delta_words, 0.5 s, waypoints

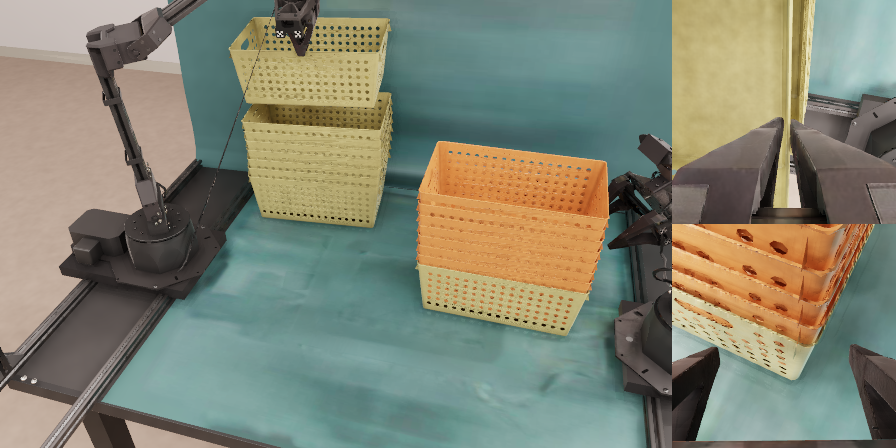R 446 675 857, -84 52 -13, -15 0 99, 68. L -73 410 1064, 4 99 12, -18 13 -98, 2. Camera 807, -2 60 80, 100 4 0

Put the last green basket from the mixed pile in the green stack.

R right 0 tipaway 0 open 1 L right 4 down 71 away 2 tipnear 1 tipleft 1 close 2
